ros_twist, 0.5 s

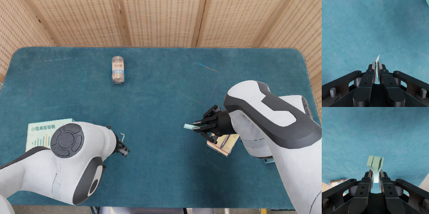R 471 -121 161, 6 63 -77, -99 12 2, 11. L 395 149 132, 20 -10 -97, 47 89 0, 4. Camera 245 -13 876, 37 3 -93, 9 -100 0

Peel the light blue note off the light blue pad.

right_twist: {linear: {x: -0.009, y: -0.117, z: 0.007}, angular: {x: 0.00, y: 0.00, z: -0.15}}
right_gripper: {position: 0.000}
left_twist: {linear: {x: -0.007, y: 0.114, z: -0.017}, angular: {x: 0.01, y: 0.03, z: 0.30}}
left_gripper: {position: 0.000}
